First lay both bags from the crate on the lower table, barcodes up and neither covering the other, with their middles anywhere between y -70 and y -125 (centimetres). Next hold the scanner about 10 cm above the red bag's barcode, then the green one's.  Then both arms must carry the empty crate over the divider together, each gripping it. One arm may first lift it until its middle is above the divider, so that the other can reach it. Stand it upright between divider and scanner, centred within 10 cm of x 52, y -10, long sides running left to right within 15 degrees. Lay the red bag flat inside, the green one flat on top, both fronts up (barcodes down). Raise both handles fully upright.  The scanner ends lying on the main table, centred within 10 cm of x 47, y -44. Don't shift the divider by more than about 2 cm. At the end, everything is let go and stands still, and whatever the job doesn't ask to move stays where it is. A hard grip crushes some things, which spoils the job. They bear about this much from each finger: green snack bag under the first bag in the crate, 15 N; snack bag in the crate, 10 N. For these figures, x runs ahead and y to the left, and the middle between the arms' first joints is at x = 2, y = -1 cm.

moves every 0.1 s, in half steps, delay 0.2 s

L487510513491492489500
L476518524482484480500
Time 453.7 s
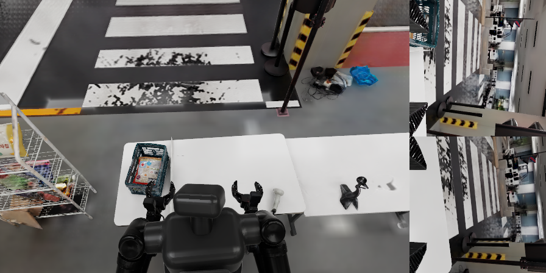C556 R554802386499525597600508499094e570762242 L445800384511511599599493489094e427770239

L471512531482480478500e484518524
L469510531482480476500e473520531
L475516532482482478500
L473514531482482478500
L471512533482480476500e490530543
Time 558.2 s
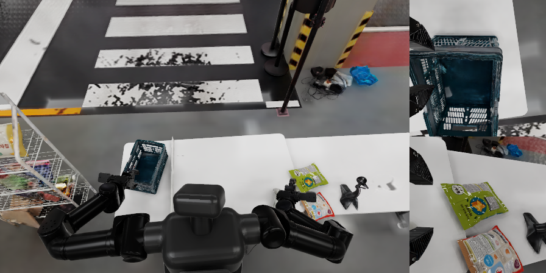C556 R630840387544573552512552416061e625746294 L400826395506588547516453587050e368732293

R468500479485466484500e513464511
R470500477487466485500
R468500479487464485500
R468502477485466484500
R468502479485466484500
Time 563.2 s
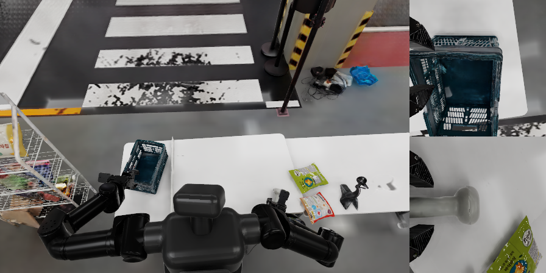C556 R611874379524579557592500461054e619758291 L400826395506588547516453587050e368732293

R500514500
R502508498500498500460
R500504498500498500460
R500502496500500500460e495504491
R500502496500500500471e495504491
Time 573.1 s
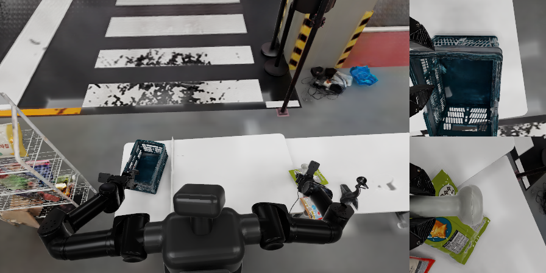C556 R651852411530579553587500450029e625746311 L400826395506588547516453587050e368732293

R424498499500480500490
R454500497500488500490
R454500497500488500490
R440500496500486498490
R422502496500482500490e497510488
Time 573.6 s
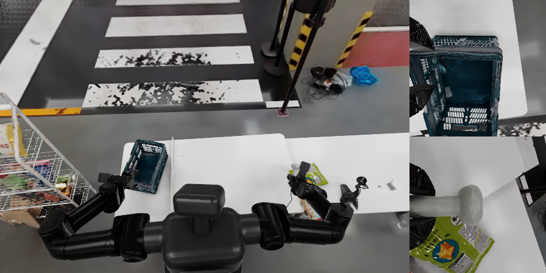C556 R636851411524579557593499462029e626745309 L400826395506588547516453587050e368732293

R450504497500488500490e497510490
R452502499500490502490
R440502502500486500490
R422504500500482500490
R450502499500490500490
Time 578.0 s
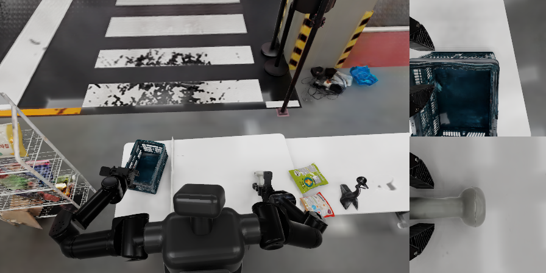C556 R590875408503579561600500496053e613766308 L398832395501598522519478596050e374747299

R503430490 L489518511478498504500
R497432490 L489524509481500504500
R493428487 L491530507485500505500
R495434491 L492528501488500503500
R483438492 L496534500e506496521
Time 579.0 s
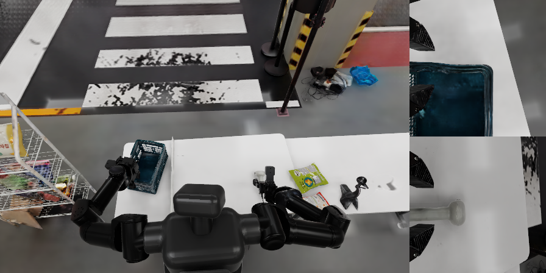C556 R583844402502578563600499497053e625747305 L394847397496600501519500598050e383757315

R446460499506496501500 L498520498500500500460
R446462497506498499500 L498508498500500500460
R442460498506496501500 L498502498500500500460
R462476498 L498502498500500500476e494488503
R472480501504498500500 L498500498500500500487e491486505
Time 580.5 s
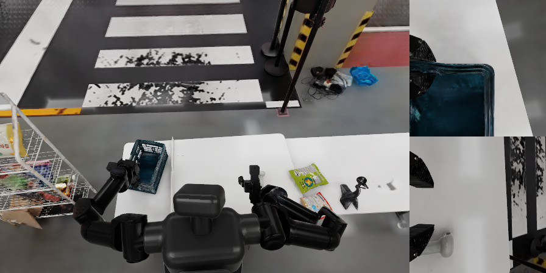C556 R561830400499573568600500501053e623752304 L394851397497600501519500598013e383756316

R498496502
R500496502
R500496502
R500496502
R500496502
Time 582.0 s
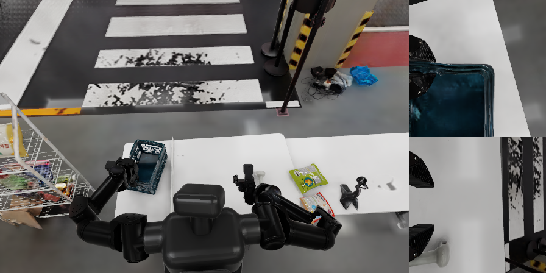C556 R553826400500572569600498502053e619758306 L394845395497600499519502598013e380752315

R452482501502496502500 L502458516504506500490
R442478498 L505458509502512500490
R452482497 L503468512504508500490e489474505
R452482497 L505478513504518498490e491476505
R442480496 L505486509502530500490
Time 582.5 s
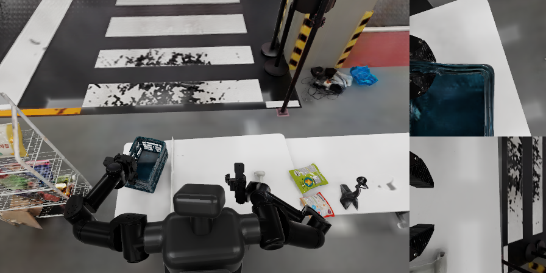C556 R540821400498572570600500503053e612767309 L395835396496600499524501597013e378748315

R450484497 L503488508502520500490
R452484499 L499490510504520500490
R442482498500498500500 L501490510504532500490
R420482494e430550515 L505490509502538500490
R424484497e424548515 L505490509502538498490
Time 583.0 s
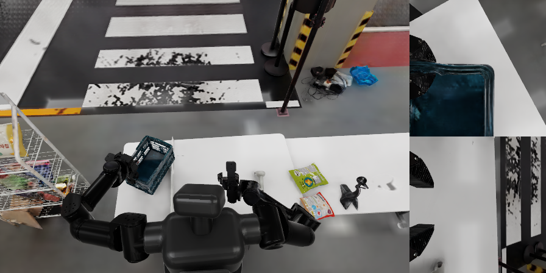C556 R528817399498572569600499504053e602775313 L396834395496600500547501588013e377745316

R424488497 L505490511502538498490
R426490499498498500500 L507490511502538498490
R422496496 L507492511504538498490
R422498496498498502500e415530510 L507492509504538498490
R452500495e442522496 L505492507502522500490
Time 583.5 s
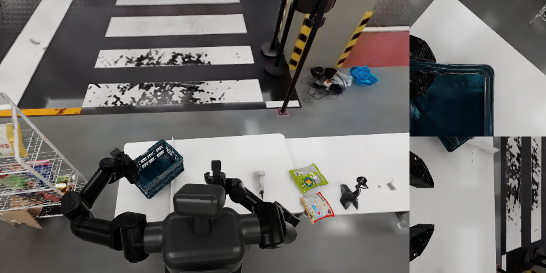C556 R509813398497572569600499504053e584784318 L397834395497600502575501566013e377744318

R454502495496500502500 L507492509502522500490
R444502498 L509492509502534498490
R452500497e422522476 L509492509500522498490
R454504493496500502500e419516470 L507492509502522498490
R444504496496502500500 L507492507502532498490
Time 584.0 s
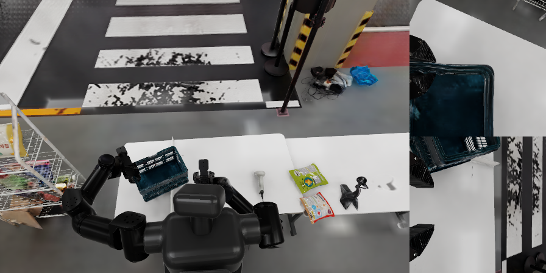C556 R495812397496573568600500506053e567789317 L398833395497600502589501546013e378743321

R453504491 L509492507500522498490
R461504492 L509492509502518498490
R456502498496500498500e444498493 L507494509502524498490
R448502493e456498502 L510494505500524498490
R472502497 L509492509502514498490
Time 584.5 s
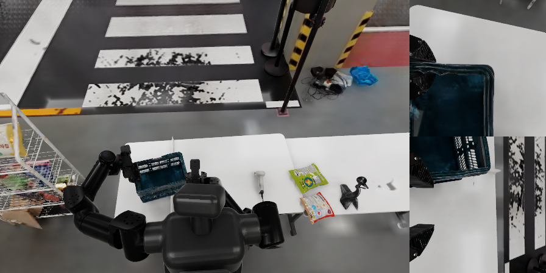C556 R484813397497575566600500505053e553791314 L399833395498600502597502525013e380743324

R478500498 L505492509502510498490
R476500500502500502500 L507492507502512498490
R482500498 L509492507502508496490
R492502499 L507494507
L505494509
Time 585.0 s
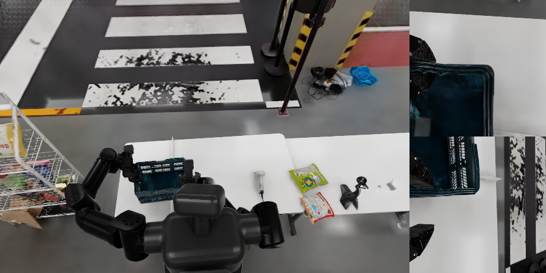C556 R478813396495574567600501506053e549791315 L399833395498600503599501514013e381742326

L505492509
L507492507
L507492507
L503494506
L502496504
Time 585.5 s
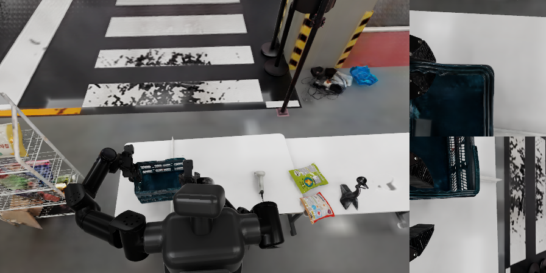C556 R478813396495574567600501506053e549791316 L400833395499600503599500514013e381742327

hold
hold
hold
R491510513498496500500
R483520528496492498500
R482524536496490498500
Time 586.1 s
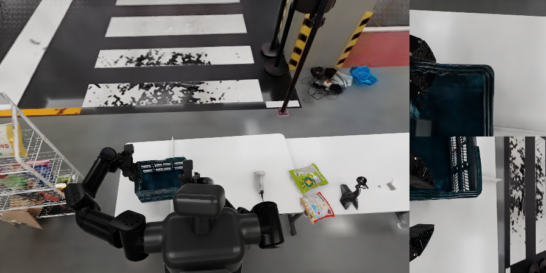C556 R477814397494575566600501507053e549790318 L400832396499600504599500514013e381742327

R484524539496490498500e511484555
R489534529496494498500e517486548
R494542523
R495546510
R500542504
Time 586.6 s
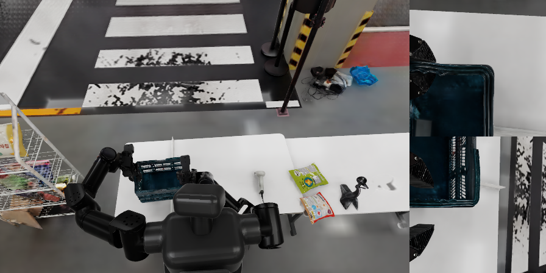C556 R473821405491577564599501513053e551788327 L400832396499600503599500514013e381742327

R502534502e520494518
R502522500e522492522
R504518504
R500516504
R502518502
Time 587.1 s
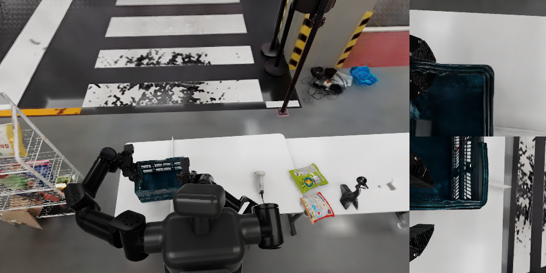C556 R472829406491577564599500513053e553787330 L400832396499600503599500514013e381742327

R502516504e513494515
R502516504e516492520
R504516504
R502512500
R504508500500498498460
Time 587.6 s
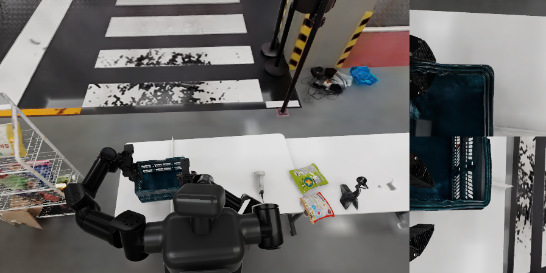C556 R472833407491577564599500513053e555786332 L400832396499600503599500514013e381742327

R504504500500500500460
R502502500500500500460
R502502500500500500473
R502502500500500500486
R500502498498500500489
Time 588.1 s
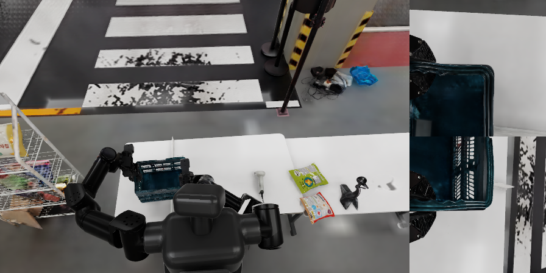C556 R472833407491577564599500514011e557786332 L400832396500600503599500514013e381742327

R500502498498500500489
R500502498500500500489
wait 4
R530500501 L530500503
R560500504 L560502508500502502490
R566500504498502498490 L565504508
R564500502 L562504506
R566498503500502502490 L566504506500502500490
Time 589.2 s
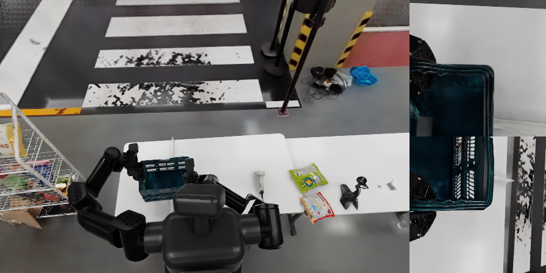C556 R481834408492577564599499513011e563786331 L409832397499600504599501513014e383744329

R564498502 L563504508
R562498502500502500490 L562504506498502500490
R566498503 L565504508498502500490
R560496504500502500490 L560502508
R562496504 L560502508500502500490
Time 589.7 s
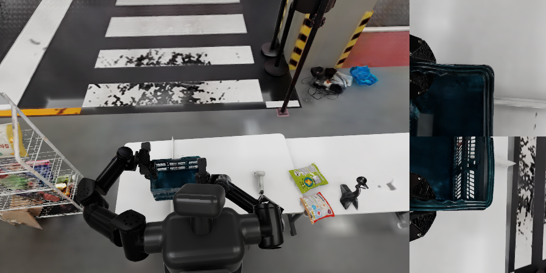C556 R498834409494577564599499511011e576784328 L426832399500600503599500511014e388748333

R566498504500502502490 L565502508500504502490
R562498504 L561502510
R562496502500504502490 L560502508
R566496503e545486474 L565502508
R560496504e539486476 L560502508500502500490e526496527
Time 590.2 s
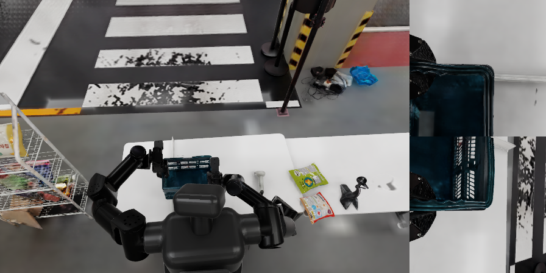C556 R515834409495577564600499509011e589780324 L442832402500600503600500509014e395751339

R562496504500502500490 L560502508e525490529
R566496504 L563502510500502502490
R562496504500502500490 L559502510
R560496504 L560502508500502502490
R564498502502502502490 L563502508500502502490
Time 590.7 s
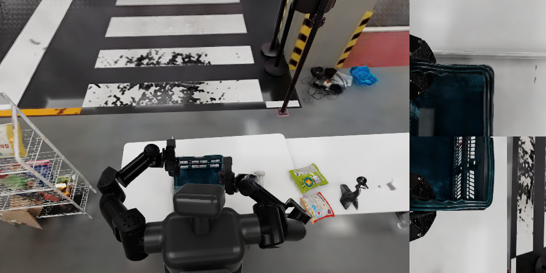C556 R532834411496577564600499508011e601775319 L459832404500600503600500508014e403751346

R560496504 L559502510502502500490e537488530
R560502504500504500490 L557510510500502500490e537484530
R564508504 L561514512
R542508500 L540512506
R522518500 L520526502500502502490
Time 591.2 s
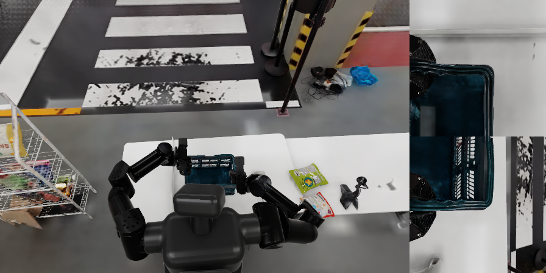C556 R548834412497577564600499505011e609768315 L475833406500600503600500506014e413751352

R516530502 L516542504
R512538499 L510552499e522504506
R500538496 L498550496e512504503
R492530497e485520488 L490542499
R492516499e489514491 L490528499
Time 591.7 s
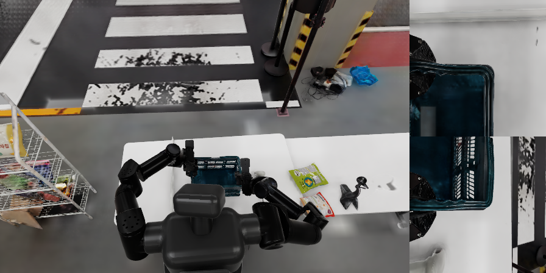C556 R553842412498577564600498505011e611767313 L480842407501600503600499505013e420752354

R492514497 L490524497
R492514501 L492524501
R492516499 L490526499
R492512499 L490524499
R492508499 L490520499
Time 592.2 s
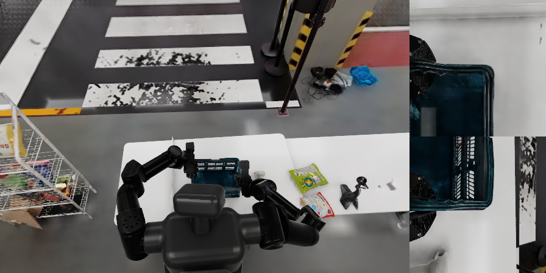C556 R553846412498577564600498505011e609769312 L480847407501600503600499505013e422753354

R490508499 L488520499
R490512501 L488522499
R490512501 L488520499
R490504499 L488514499
R490498501 L490508501
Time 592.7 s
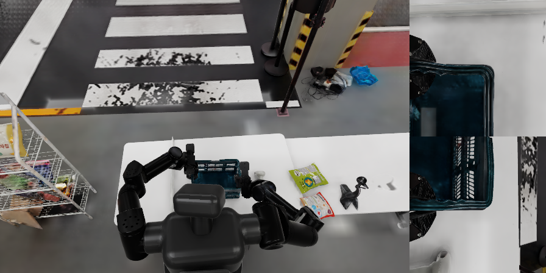C556 R553850412498577564600498505011e608770312 L480850407501600503600499505013e423754354

R492496501 L490508501
R492496501 L490508501
R490496501 L490506501
R490496501 L490506501
R490496501 L490506501
R490496501 L490506501
R490498501 L490508501
R492502501 L490510501
R490500501500500502533 L490508499502500502531
R490500501500500502533 L490506499502500502531
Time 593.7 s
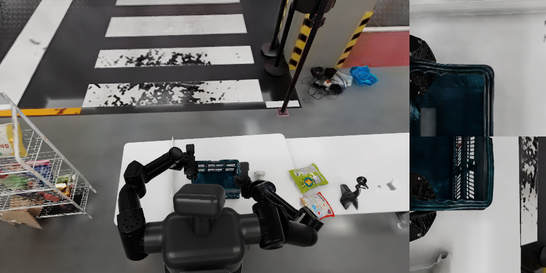C556 R553850412498577564600498505011e608770312 L480851407501600503600499505013e423754354

R494484499502500502528 L494492495500500502526
R500470498502500500512 L501478494498500502511
R503442492 L500450496
R503422486 L498426500
R506414484 L496424498503500494500
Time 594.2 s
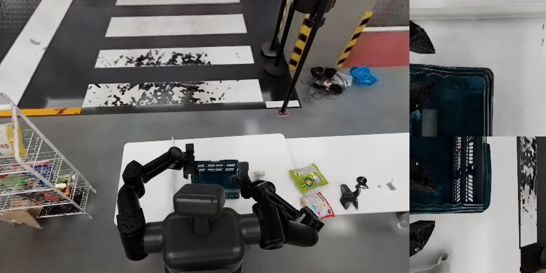C556 R552845410497577563600500505043e610768311 L479846407499600503600501506043e420753354

R510418483 L493432493503500490500
R532444477499498492488 L477454484504500482540
R555468473498500484488 L476468480504500476540
R549486477499500486491e522470484 L474486479502500482540
R549494477499500488500 L480492478502500482523
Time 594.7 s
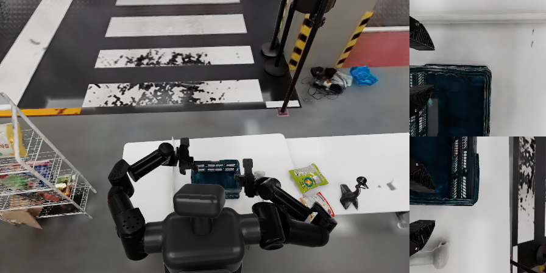C556 R559829404502578563600494505035e618758309 L475830406512599506599488507070e408749350

R561500472498500484500 L478492478504500478512
R569502471496500481500 L468494477504498478505
R542502480497500488500 L482496480501500486500
R544500480499500488500 L482496480501500486500
R557500473499500486500 L480492478502500480500
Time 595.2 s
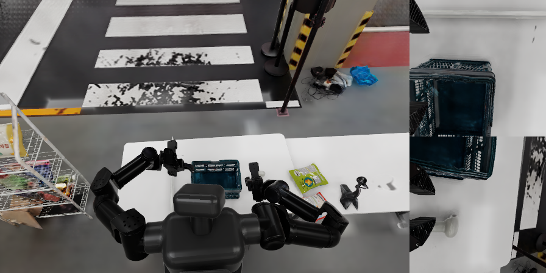C556 R572830398511579561598482506032e625748307 L470827402529595510595471507093e394748340

R569502471498500482500 L466494477502498478500
R542502480497500488500 L480498482501500486500
R542502480497500488500 L480500480501500488500
R555504473498500484500 L482492476504500480500
R568508466496500480500e512440517 L466494477502498478500
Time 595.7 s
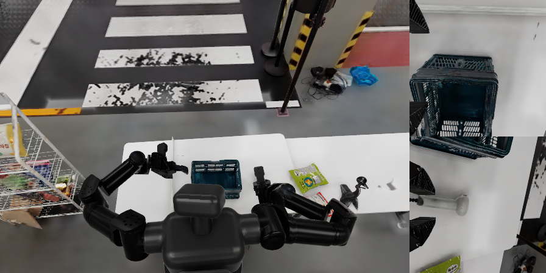C556 R584830392520578560595471506032e629737307 L466824398545588513589454506093e385746331

R540506478497500488500 L480500482499500488500
R540508480497500488500 L477500484501498488500
R557510475496498483500 L478494478504498478500
R567516468494498479500 L464496474502498478500
R543514474495498485500e495476528 L482500480499500488500
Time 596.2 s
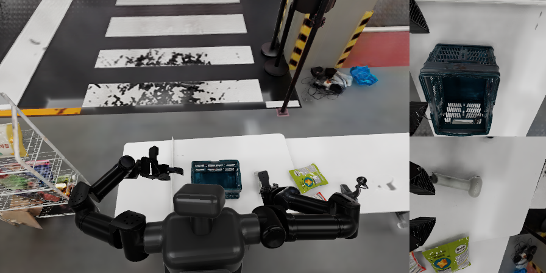C556 R597832386530576558591459507032e630726312 L460821395560578517579439505093e379744323

R541518472495500487500 L479500484501498488500
R553518475496498481500 L478494478502498480500
R565524468492498479500 L465498472502498478500
R564528466492498479500 L468496475502498476500
R563528468492498477500 L466496475500498478500
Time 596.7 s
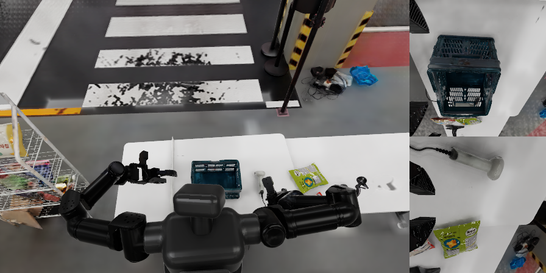C556 R610837378540574554583446511032e630721316 L455817391573565520566425503093e375741315

R560532466492500479500 L468496475502498478500
R538518484497500488500 L479502484501498488500
R536518485497500488500 L477504484499498490500
R548526481494498483500 L478494480502500480500
R555538467490500481500 L466498477502498478500
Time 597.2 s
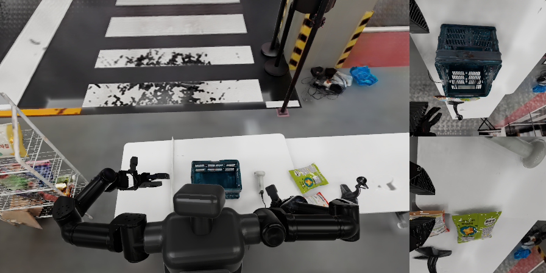C556 R623843371551569552573434517032e630730307 L450814387584550523551414502093e372739309

R536520483495500487500 L478506482499498488500
R534522483497500488500 L489512489
R548528479496498481500 L499508494
R553536467492498481500 L499508494
R534522481493498487500 L499508494
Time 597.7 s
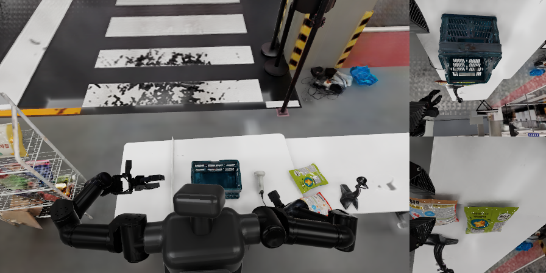C556 R634851364560564548562425522032e629738300 L445813385588541524542409500093e372739307

R529518487495500489500 L501506494
R529518489497500490500 L500504496
R528518485497500490500
R521512488497498492500
R517510492497500494500
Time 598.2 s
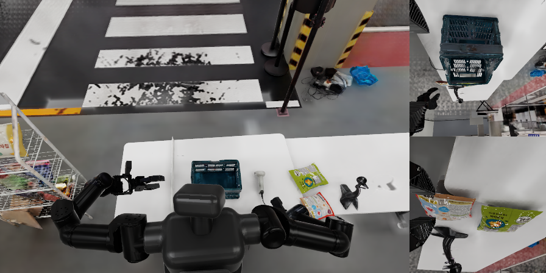C556 R642856359566560546554420527032e626744297 L445814384588541524542409501093e372739307

R515508495499500494500
R512506497501500494500
R513506495498500496500
R513506495498500496500
R512506497499498494500
